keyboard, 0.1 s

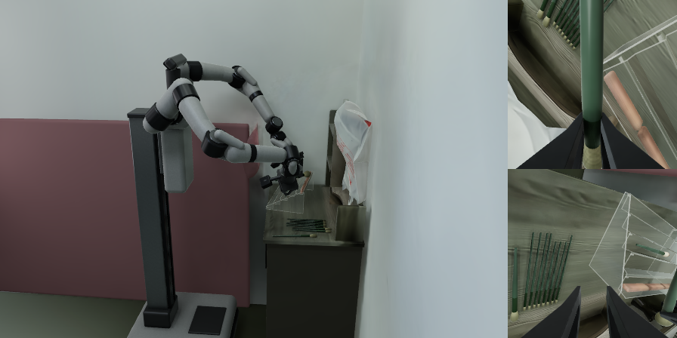R 132 710 1681, 0 84 55, -20 -54 82, 22. L 200 696 1831, 41 85 -34, -51 52 69, 13. Camera 865, 0 34 94, 100 0 0

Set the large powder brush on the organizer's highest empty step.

R> d1 f7 s11 k3 e1 l2 L> d1 r3 w10 i1 q3 j1 x13
